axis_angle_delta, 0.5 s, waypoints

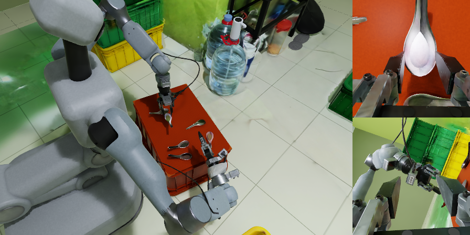R 372 -219 409, 21 95 23, 39 14 -91, 45. L 341 31 313, -12 -36 -93, -95 32 0, 36. Camera -52 -659 1318, 33 51 -79, 84 -55 0

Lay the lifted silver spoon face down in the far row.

right position: 0.0 0.0 -0.2; rotation: 0.52 -0.51 0.69 0.8; gripper: 4.4
left position: 0.3 -0.2 0.4; rotation: -0.73 -0.51 -0.45 3.3; gripper: 2.5
